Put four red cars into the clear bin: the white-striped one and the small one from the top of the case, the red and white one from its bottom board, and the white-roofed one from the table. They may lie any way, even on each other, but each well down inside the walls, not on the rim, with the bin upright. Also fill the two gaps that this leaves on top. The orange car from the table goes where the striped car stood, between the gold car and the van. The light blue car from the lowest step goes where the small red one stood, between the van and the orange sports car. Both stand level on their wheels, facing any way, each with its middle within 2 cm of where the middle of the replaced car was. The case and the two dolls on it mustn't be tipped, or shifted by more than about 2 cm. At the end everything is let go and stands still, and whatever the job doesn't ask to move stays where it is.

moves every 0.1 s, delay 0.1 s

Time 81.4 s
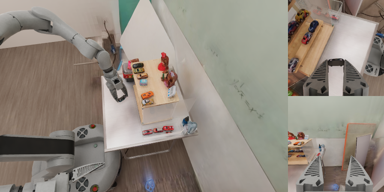C558 R461667254592537516517499402119e300615245 L460730381526594476419508442065e374603428

L488505493486494489490
L489504494486494489490
L491503495486494488490
L491502494486494488490
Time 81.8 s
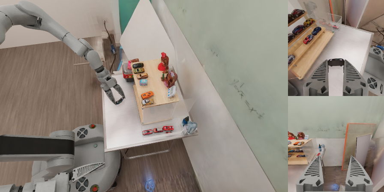C558 R461667254592537516517499402119e300615245 L457731377543582461426508434065e362601431

L490503494486495489490
L491503493486495488490e484519496
L492502493486494488490e484527494
L483508488485494490490
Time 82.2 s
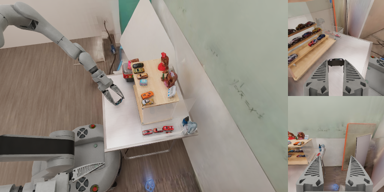C558 R461667254592537516517499402119e300615245 L455731375559564451432506427065e357607429

L488505489485494489490
L492503490485494488490
L492505489485494488490
L495512492490496492490
